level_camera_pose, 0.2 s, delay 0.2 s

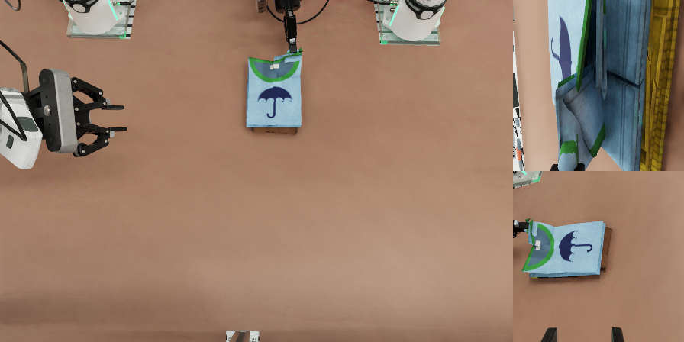R -266 650 324, 59 73 34, 9 37 -93, 39. L 111 954 708, 14 42 -90, 3 90 43, 12. Camera 1040, 0 95 32, 100 0 0
R433662331559573534509537407039 L528738427514542410503590543012

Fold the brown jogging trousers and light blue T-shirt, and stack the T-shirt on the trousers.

R433662331559573534509537407038 L527743431515546413498589546000
